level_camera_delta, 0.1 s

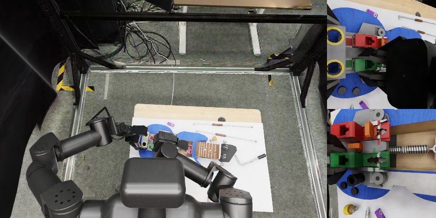R -22 1240 259, -28 96 4, -14 0 -99, 26. L -78 1241 293, 60 79 -8, -14 0 -99, 88. Camera 1364, 2 93 36, 100 -2 0

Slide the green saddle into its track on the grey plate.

R492500501500500500474 L500500500500500500459
